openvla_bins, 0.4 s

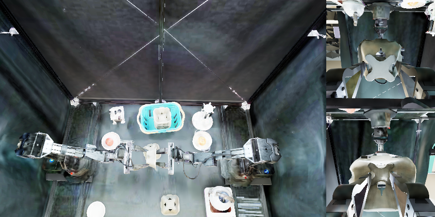R -53 244 1000, -100 -2 1, -2 89 -45, 35. L -79 245 1000, 100 3 1, 2 -89 45, 56. Camera 1254, 2 -44 -90

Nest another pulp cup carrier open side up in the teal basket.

128 129 128 128 128 128 253 128 128 128 128 128 128 106
